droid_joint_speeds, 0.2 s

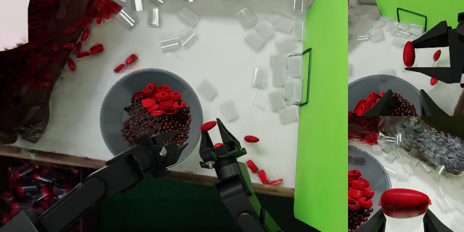R joints -36 24 42 -88 -15 -8 33, 599 -115 191, 92 28 -28, 38 -84 38, 38. L joints 69 -24 -75 78 66 -12 -32, 567 -35 241, 41 -75 -52, -89 -44 -7, 29. Camera 563 -22 1298, 6 0 -100, -2 -100 0

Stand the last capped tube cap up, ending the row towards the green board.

[0.16, 0.13, -0.15, -0.10, -0.09, -0.11, 0.00, 0.67, -0.02, -0.22, 0.03, 0.23, 0.03, 0.02, -0.03, 0.70]
